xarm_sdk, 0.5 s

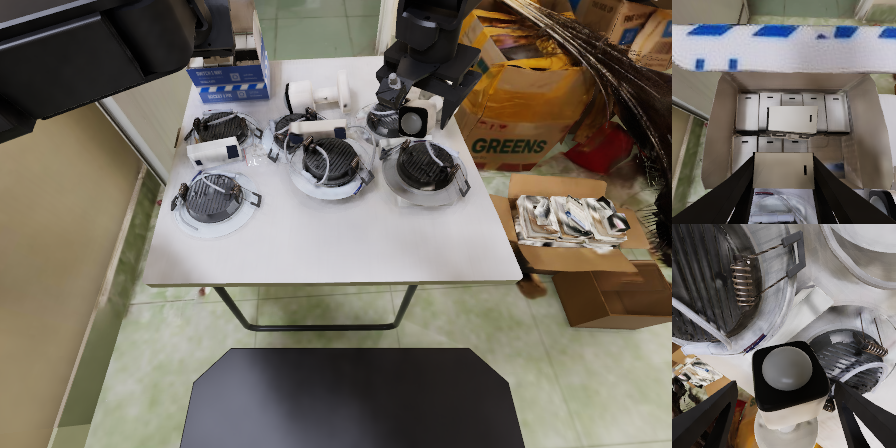R 587 -100 57, 0 -10 -100, 61 79 -8, 75. L 688 218 99, 69 8 -72, 11 -99 0, 42. Base. Camera 217 25 360, 50 0 -87, 0 -100 0
right.set_servo_cartesian([586.6, -100.3, 57.1, -175.6, 3.4, 142.5])
right.set_gripper_position(640)
left.set_servo_cartesian([688.1, 217.9, 98.8, -179.7, -43.6, 6.1])
left.set_gripper_position(356)
base.move(0.0, 0.0, 0.0)

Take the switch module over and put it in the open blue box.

right.set_servo_cartesian([586.6, -100.4, 56.7, -175.6, 3.4, 142.5])
right.set_gripper_position(650)
left.set_servo_cartesian([690.5, 221.3, 97.8, -179.7, -43.5, 6.6])
left.set_gripper_position(0)
